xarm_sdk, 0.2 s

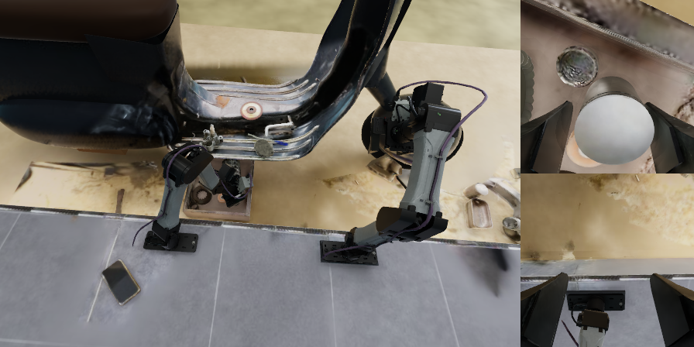R 267 -388 231, 45 -1 -89, -1 -100 1, 87. L 267 135 -220, 21 -48 -86, -93 -36 -2, 74. Camera -197 -7 866, 49 2 -87, 6 -100 1
right.set_servo_cartesian([267.2, -388.2, 231.1, 179.6, -26.9, -0.4])
right.set_gripper_position(850)
left.set_servo_cartesian([266.7, 134.9, -219.5, -178.6, -31.2, -69.4])
left.set_gripper_position(721)

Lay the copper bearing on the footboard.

right.set_servo_cartesian([267.0, -388.0, 231.2, 179.6, -26.9, -0.4])
left.set_servo_cartesian([262.5, 143.5, -212.2, -178.3, -29.6, -69.1])
left.set_gripper_position(724)
